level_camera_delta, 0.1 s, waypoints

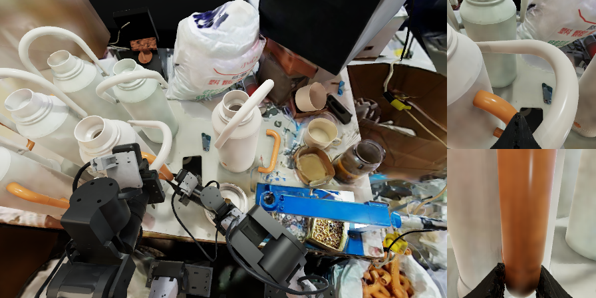R -215 660 216, -87 2 49, 49 1 87, 24. L -199 419 171, -9 46 88, 99 -1 10, 0. Camera 781, -5 90 44, 100 6 0

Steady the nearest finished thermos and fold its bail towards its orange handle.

R501499501500500500494 L494532497495483501500
